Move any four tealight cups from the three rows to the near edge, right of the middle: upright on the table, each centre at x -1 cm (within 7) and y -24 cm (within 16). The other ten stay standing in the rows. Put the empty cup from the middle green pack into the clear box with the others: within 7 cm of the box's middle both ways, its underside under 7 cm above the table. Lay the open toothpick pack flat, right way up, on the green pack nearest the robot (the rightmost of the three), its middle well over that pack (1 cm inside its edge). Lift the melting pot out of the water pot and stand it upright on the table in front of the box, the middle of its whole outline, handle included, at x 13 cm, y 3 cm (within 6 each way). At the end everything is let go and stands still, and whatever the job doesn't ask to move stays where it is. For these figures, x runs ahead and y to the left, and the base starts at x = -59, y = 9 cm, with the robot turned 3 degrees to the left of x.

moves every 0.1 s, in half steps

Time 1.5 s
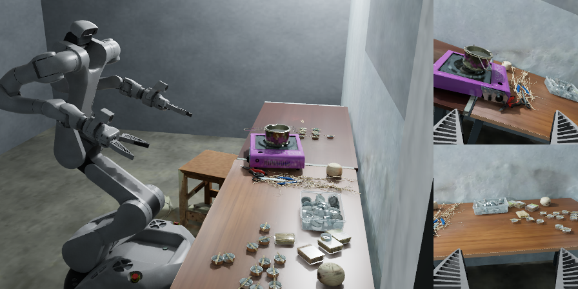C519 R426653662590536474472501404119e277612731 L466652785590535473484468407118e304613819 E500533

B505499499 E499499
B510498501
B515497502
B518495502
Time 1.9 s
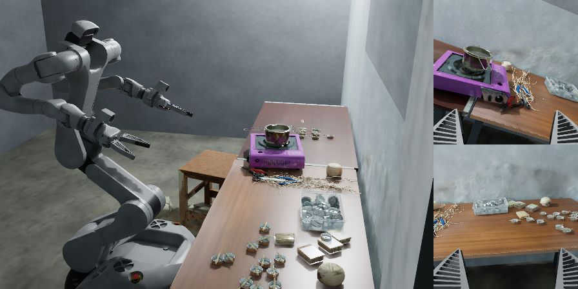C519 R428653662590536474472501404119e279612730 L467652784590535473484468407118e305613818 E500533

B520494502
B521494502
B521494503
B521494503
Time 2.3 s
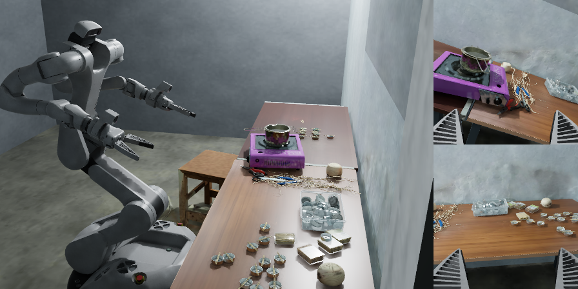C519 R432653659590536474472501404119e283612727 L471652782590535474485468407118e309613815 E500533

B521494503
B521494503
B520494502
B520494502
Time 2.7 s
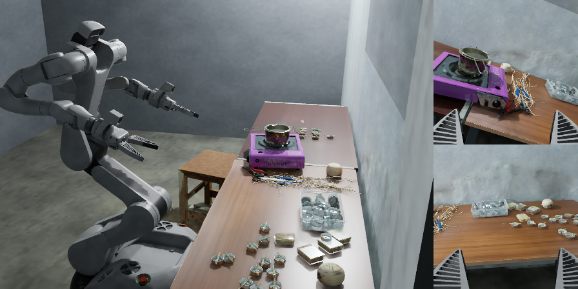C519 R437653657590536475473501404119e287612724 L475652780590535474485468406118e313613812 E500533

B520494503
B520494503
B521494503
B521494503
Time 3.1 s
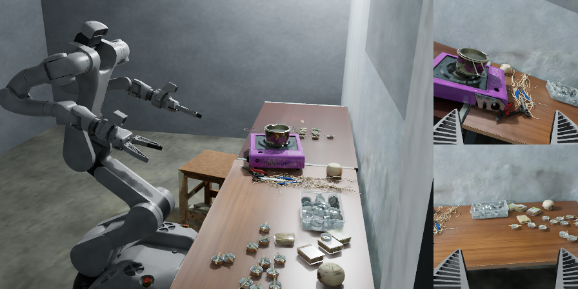C519 R441653655590536475473501404119e291612721 L479652778590535475486468406118e316613810 E500533

B521494503
B521494503
B521493502
B521493502
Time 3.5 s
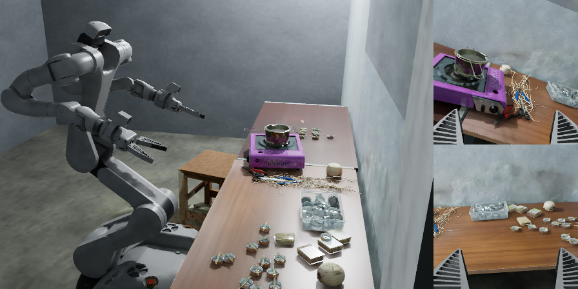C519 R446653653590536476474501404119e296612718 L483652776590535475486468406118e320613807 E500533

B521493503
B521494503
B520494503
B520494503
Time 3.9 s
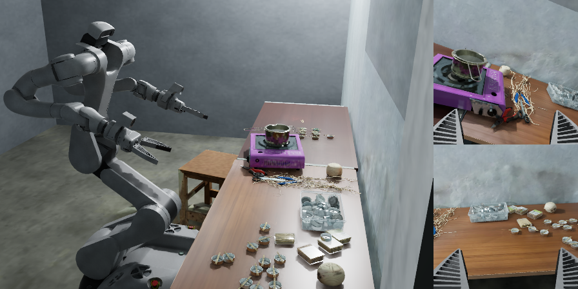C519 R450653651590536476474501403119e299612715 L486652775591535475487468406118e324613804 E500533

B520494503
B520494503
B521494502
B521494502
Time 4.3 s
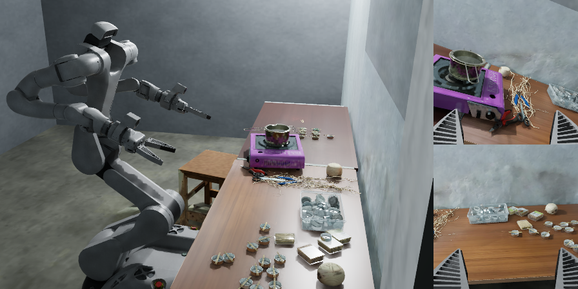C519 R455653649590536477475501403119e304612712 L491652772591535476487468406118e328613801 E500533

B521494503
B521494503
B521494503
B521494503
